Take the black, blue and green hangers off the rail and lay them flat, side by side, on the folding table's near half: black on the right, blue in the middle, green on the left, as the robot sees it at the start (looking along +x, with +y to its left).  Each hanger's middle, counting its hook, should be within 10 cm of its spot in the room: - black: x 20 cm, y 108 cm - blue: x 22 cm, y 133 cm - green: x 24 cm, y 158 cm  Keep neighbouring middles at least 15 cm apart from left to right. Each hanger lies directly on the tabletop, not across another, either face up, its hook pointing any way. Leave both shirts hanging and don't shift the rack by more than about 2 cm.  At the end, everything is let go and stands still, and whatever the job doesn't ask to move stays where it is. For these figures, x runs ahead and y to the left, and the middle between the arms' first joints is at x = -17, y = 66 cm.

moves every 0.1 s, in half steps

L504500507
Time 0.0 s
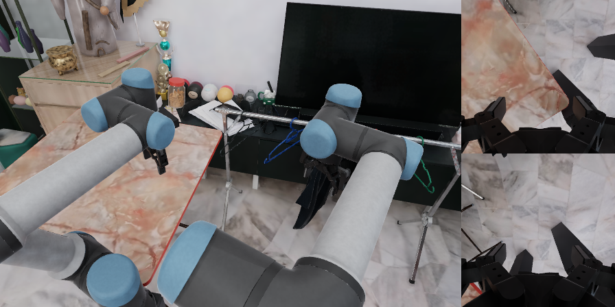C540 R563665406499600500563501422085 L441666428499600498564499423085

L516498526506502500500
L534496558510506502500
L557496599517510501500
L586496640524514503500
L616500681530518503500
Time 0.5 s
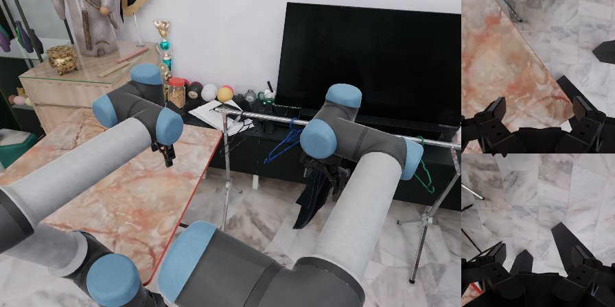C540 R563665406499600500563501422085 L447665438499600504561504421085

L645506714537522505500
L620508675530518503500
L642516693535520503500
L665528709538520503500
L636526668532516503500
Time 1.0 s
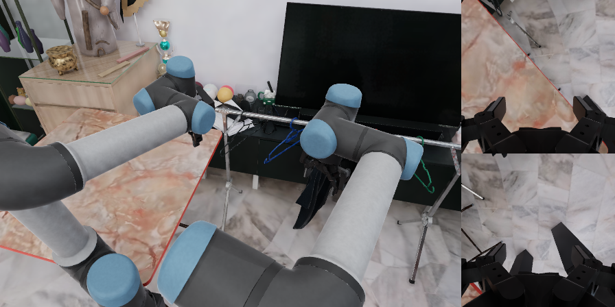C540 R563665406499600500563501422085 L468666468499597522553519417085

L667540691538518503500
L691556705542518502500
L659550664535514503500
L685568681540516502500
L706588683545516502500
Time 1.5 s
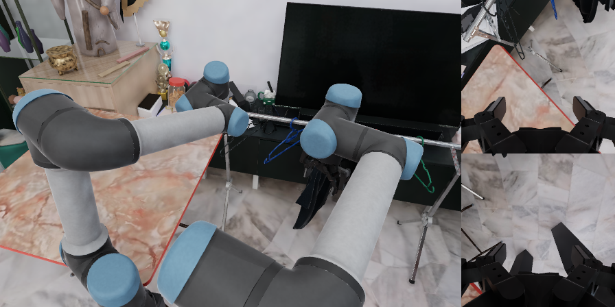C540 R563665406499600500563501422085 L493673496501591541546536419085

L666576644537514502500
L687598650540514502500
L698618644544514501500
L660600611534510502500
L673620608538510500500
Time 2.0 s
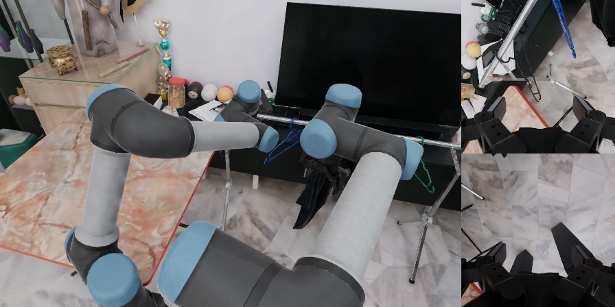C540 R563665406499600500563501422085 L520687518504580559540553425085

L675638595540510499500
L681658587544508498500
L641632564534506499500
L633640549536506498500
L620644534533504497500
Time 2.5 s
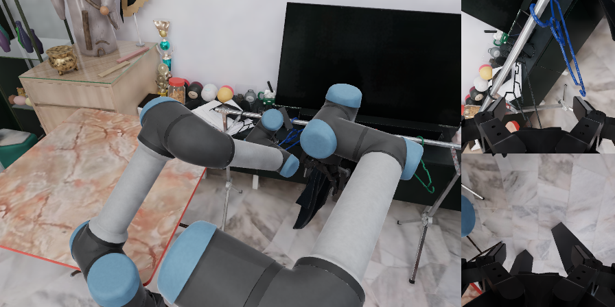C540 R563665406499600500563501422085 L544707531507567574538567436085

L612650525533504497500
L601650514533502497500
L583638506527502497500
L565618498523502498500
L544590495517502498500
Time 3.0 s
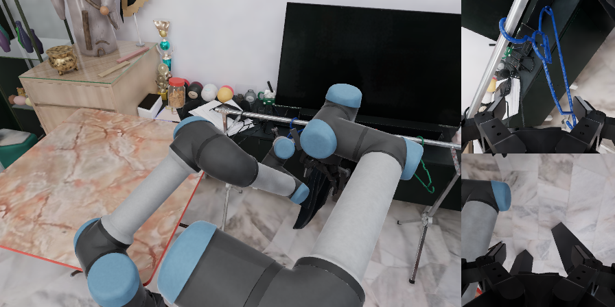C540 R563665406499600500563501422085 L558727534509555583538575446085

L527560494510500499500
L516538494
L509522495
L504514496
L503510497
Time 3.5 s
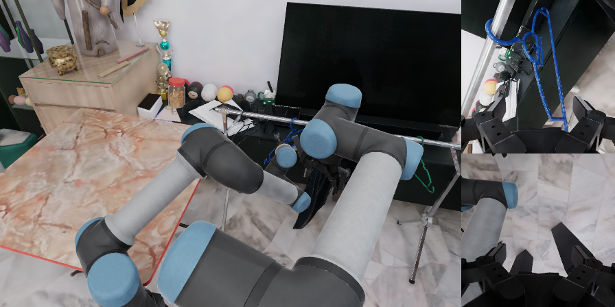C540 R563665406499600500563501422085 L561732533509552585539577449085

L503508497
L501504499
hold
hold
hold
hold
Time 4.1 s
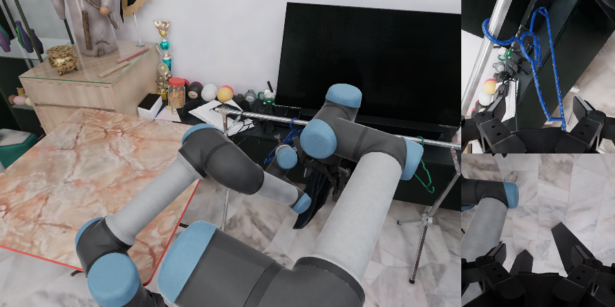C540 R563665406499600500563501422085 L561733533509552585539577449085

L499504511506502497460
L500508521512502495460
L502508523512502495460
L500512530514502495490
L500516535517502495460
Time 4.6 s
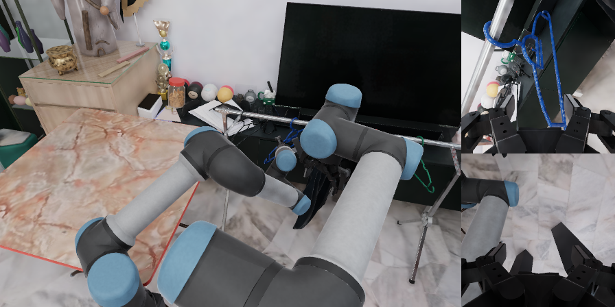C540 R563665406499600500563501422085 L562734535511548587540578452056

L498514531514502495467
L498516534517502495481
L498516537519502494485
L496514531516500494488
L497514535517502492500
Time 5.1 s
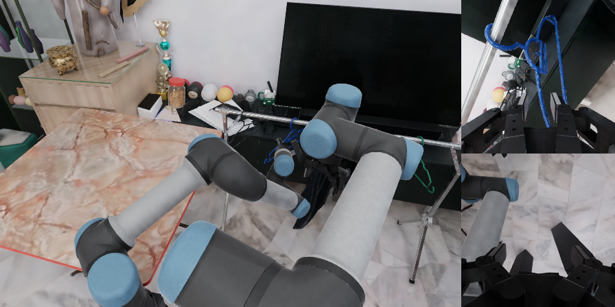C540 R563665406499600500563501422085 L563736539514540591541581458030

L497516538517502492500
L496514531514502495500
L497516535516502494500
L497518538519502494500
L496514531516500494500
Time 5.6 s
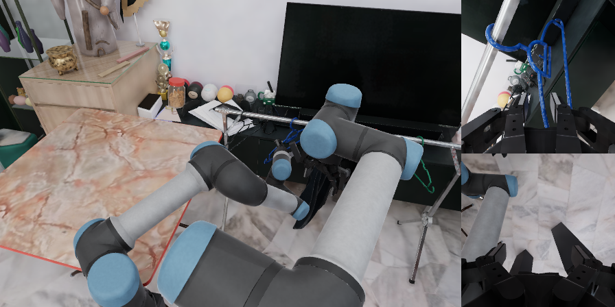C540 R563665406499600500563501422085 L563739544516531594544583465030

L497516535516500494500
L497516538517502492500
L496514531514502495500
L497514535514502495500
L498514537513500496500
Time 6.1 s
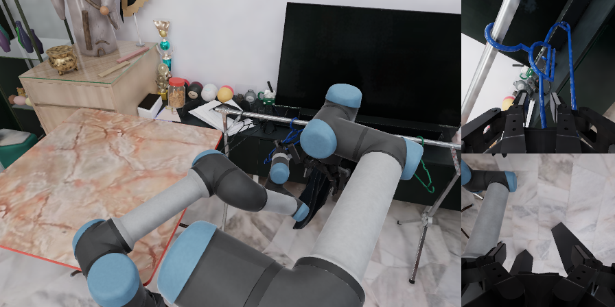C540 R563665406499600500563501422085 L564741549518523596546584471030

L498512540510500496500
L499512541506500497500
L501510543
L501510543
L498508534500500500470
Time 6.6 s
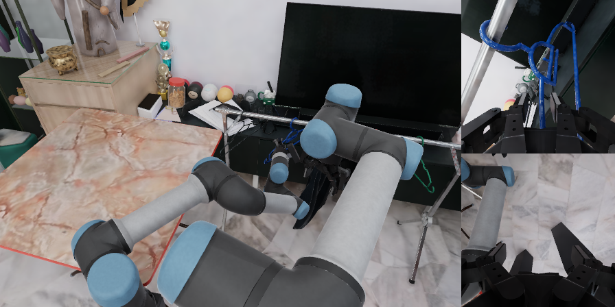C540 R563665406499600500563501422085 L565742554518520596547584474030

L496504525500500500470
L494502517500500500470
L492500512
L491500508501500501478
L491498508501500501491
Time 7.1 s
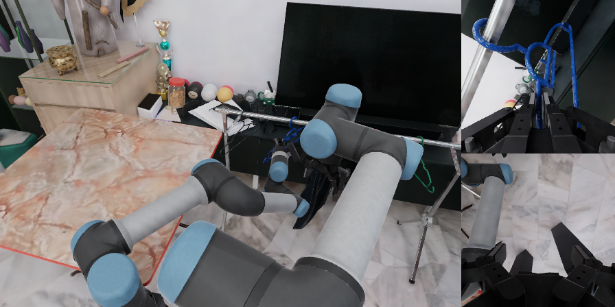C540 R563665406499600500563501422085 L565742556519520596547584474008

L493492504501500501492
L496484501500500500492
L497478497
L499472496
L498468491
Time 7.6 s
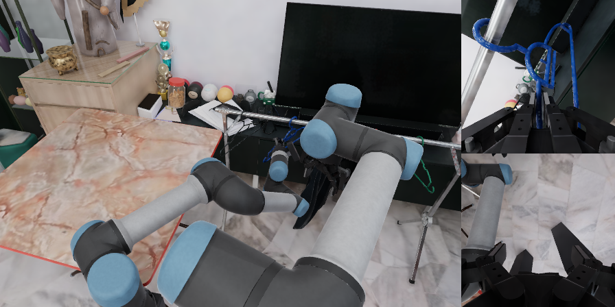C540 R563665406499600500563501422085 L564741556518520596547584473008

L498466489
L495464483
L493464477
L490464471
L489464467
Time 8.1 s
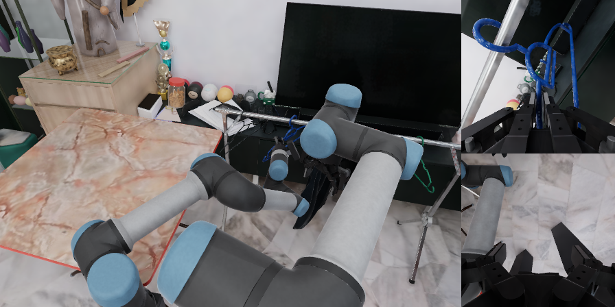C540 R563665406499600500563501422085 L563738553518520596547584473008

L489464464
L489462464
L491468473
L494474481
L496480490
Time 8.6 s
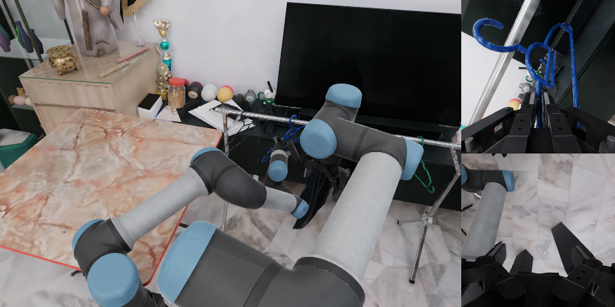C540 R563665406499600500563501422085 L562734549518520596547584473008

L497484494
L500488497
L500492500
hold
hold
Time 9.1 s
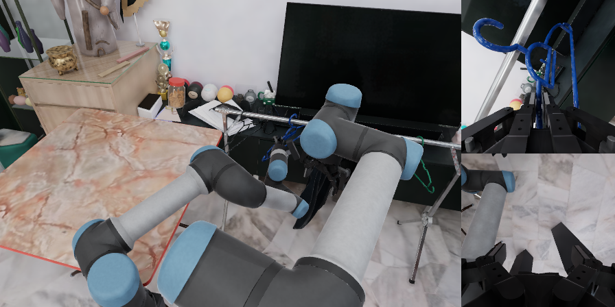C540 R563665406499600500563501422085 L562732548519520596547584474008

hold
L501504501
L501504501
L500506503
L499508501
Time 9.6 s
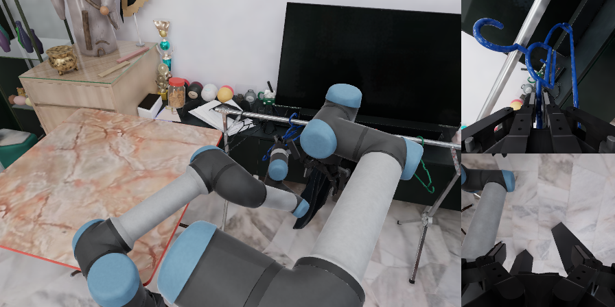C540 R563665406499600500563501422085 L562732548519519596547584474008

L499508501
L497508500
L497506500
L497504500
hold
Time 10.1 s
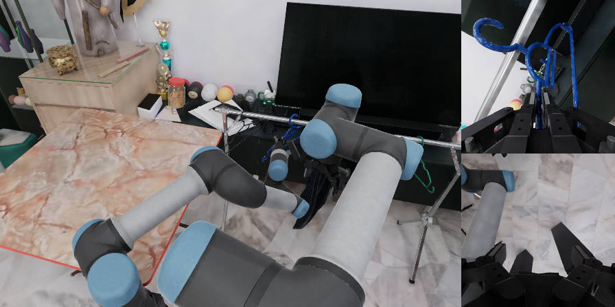C540 R563665406499600500563501422085 L562733548519520596547584474008

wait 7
L497496503
L488494508497504500492
L471492516493508501492
L449486524487514504492
L424480529481520503492
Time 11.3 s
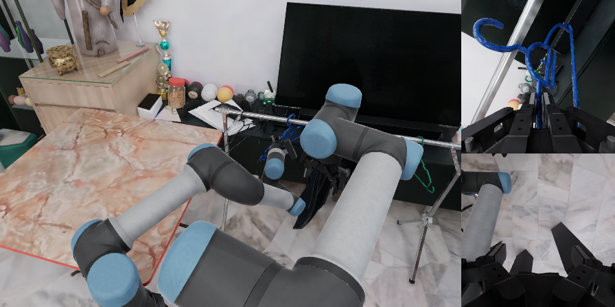C540 R563665406499600500563501422085 L559733550521523595545584470008

L398478527476526503492
L373474518469530501492
L347474501463534498492
L326472477459536497492
L307470448454538493492
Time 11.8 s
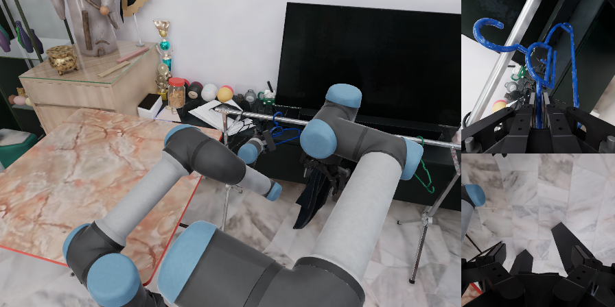C540 R563665406499600500563501422085 L539731552535538586538578450008

L293466415450540489492
L287462380447538483492
L284458348446538479492
L336464373458528481492
L343460353460526480492
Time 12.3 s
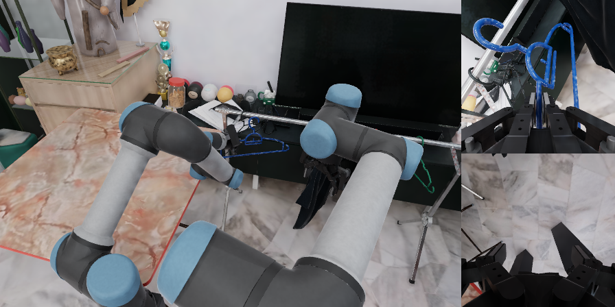C540 R563665406499600500563501422085 L509727535553554565531558425008

L351454338460524477492
L351448317457524474492
L354444303458522471492
L368442304462520470492
L387444319466516471492
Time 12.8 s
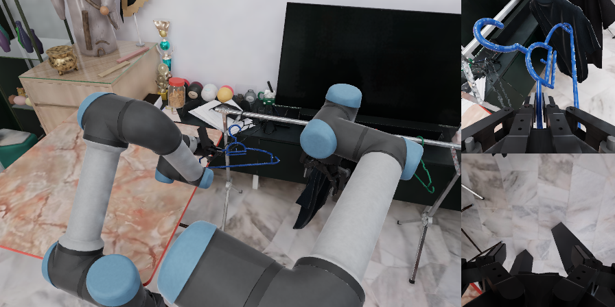C540 R563665406499600500563501422085 L487720509568558546528537411008

L413452347473512476492
L438462386481510482492
L463474426486506488492
L478482458493504493492
L488488478
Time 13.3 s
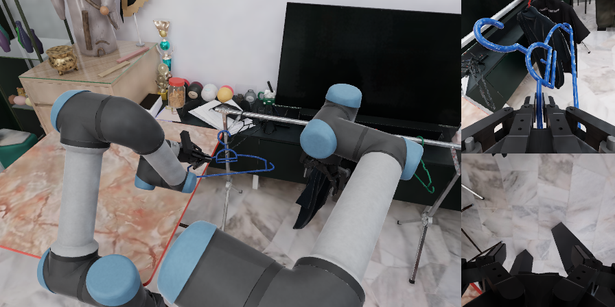C540 R563665406499600500563501422085 L478715493575556537526526407008

L496492490
L499494496
L500494497
L500494500
hold
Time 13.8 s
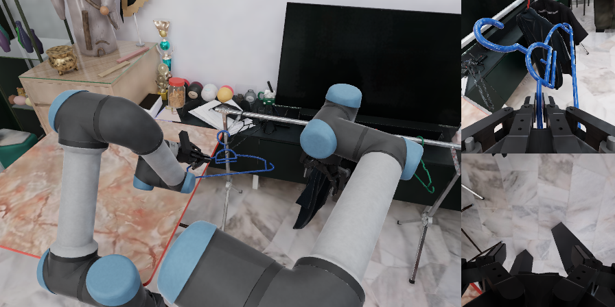C540 R563665406499600500563501422085 L477715492575555536526525407008

hold
hold
L490504504497496500492
L456508511493490501492
L404518519486480499492
L340526523477468499492
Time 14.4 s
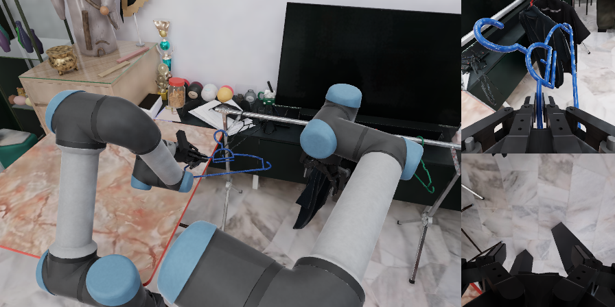C540 R563665406499600500563501422085 L472715493574556537530523407008

L275536523469456496492
L218544513459444491492
L266536504466452493492
L233540485462444488492
L205542460458438484492
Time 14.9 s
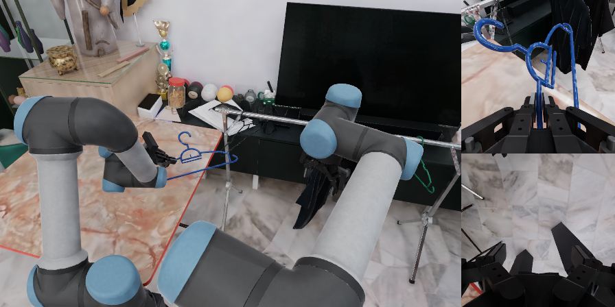C540 R563665406499600500563501422085 L437720495565561545553506415008

L260534461465448486492
L224538434461440481492
L299528445472454484492
L264532415467444479492
L238534384465436473492
